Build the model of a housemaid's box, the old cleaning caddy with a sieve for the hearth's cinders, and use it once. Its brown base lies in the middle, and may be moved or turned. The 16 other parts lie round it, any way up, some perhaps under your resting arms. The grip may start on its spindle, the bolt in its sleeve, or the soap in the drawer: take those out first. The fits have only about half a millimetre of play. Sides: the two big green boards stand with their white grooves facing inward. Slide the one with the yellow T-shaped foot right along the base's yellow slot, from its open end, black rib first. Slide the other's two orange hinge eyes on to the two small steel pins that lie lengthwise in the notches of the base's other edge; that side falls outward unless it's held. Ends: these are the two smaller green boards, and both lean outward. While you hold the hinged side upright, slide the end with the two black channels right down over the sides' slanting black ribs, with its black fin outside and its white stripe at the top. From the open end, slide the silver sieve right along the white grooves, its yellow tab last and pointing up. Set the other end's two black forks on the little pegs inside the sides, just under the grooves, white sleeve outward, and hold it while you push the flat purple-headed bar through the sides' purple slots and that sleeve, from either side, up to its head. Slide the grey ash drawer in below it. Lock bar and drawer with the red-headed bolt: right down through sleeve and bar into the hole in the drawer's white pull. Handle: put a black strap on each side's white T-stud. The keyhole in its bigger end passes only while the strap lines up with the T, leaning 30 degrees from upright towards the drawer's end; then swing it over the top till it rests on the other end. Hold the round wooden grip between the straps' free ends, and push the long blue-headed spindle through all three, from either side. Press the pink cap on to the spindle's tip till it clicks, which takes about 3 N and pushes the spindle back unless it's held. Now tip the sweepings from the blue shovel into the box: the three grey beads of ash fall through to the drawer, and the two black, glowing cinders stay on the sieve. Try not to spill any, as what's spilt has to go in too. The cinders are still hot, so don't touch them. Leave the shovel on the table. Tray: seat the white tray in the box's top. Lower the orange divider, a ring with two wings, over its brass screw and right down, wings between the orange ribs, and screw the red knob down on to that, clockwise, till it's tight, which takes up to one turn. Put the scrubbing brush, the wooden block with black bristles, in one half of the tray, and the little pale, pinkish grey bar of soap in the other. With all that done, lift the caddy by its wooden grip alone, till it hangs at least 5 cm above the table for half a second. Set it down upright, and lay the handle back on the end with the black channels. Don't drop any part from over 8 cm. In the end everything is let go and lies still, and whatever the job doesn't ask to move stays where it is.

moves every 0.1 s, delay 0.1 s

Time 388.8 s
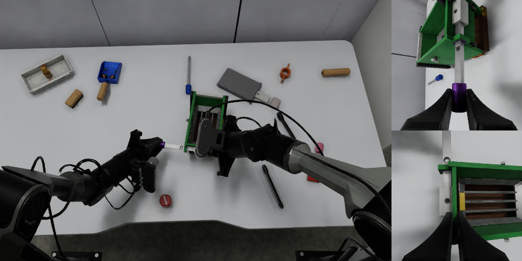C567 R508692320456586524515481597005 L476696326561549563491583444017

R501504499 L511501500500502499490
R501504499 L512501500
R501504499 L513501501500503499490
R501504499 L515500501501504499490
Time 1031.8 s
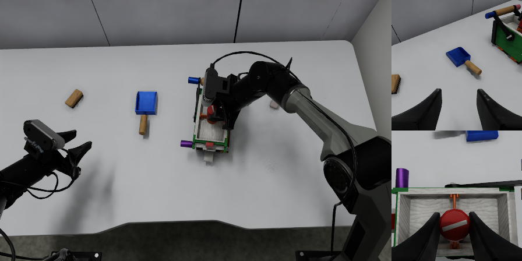C567 R510686342450587506512500599032 L432675321550553569581500441043

R501502501499523501490
R501502502500524500490
R501502502500525500490
R501501502500525499490
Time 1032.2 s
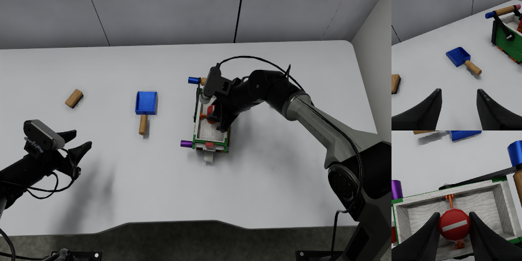C567 R510686343452586518538502593032 L432675321550553569581500441043

R501501502500525500490
R501501502500525500490
R502502502500525500490
R501501501500525500490
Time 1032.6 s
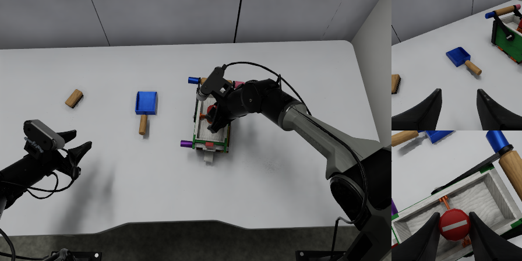C567 R510686343458587528559502581032 L432675321550553569581500441043

R502502501501525500490
R502502501501525500490
R502502501500524500490
R502502501500524500490
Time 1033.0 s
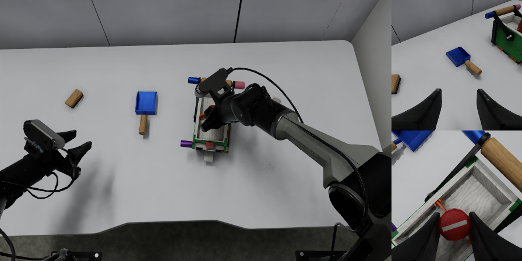C567 R510686343468587538579502562032 L432675321550553569581500441043

R502502501500525500490
R502502501499525499490
R502502501499525499490
R503502500499525499490
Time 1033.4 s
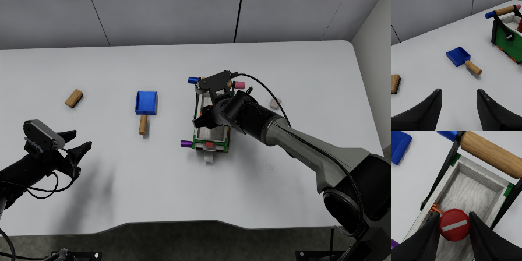C567 R511686343479587546592502538032 L432675321550553569581500441043

R503502500500525499490
R503502500500525499490
R503502500500525499490
R503502500499525499490
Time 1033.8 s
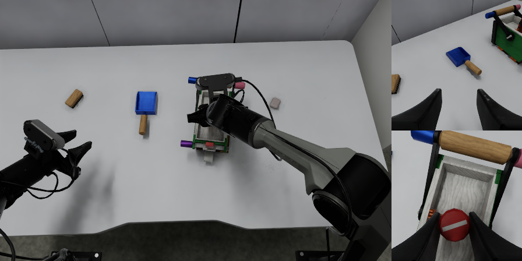C567 R511686343492587549599502512032 L432675321550553569581500441043

R503502500499525499490
R503502500499525498490
R503502500500525498490
R504502500500525498490
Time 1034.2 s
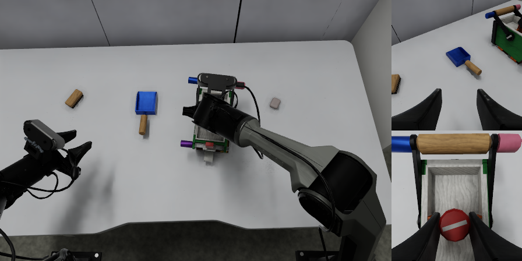C567 R511686343506587548599502485032 L432675321550553569581500441043

R503502499500526499490
R503502499500526499490
R503502499500518499490
R503501499500509499490
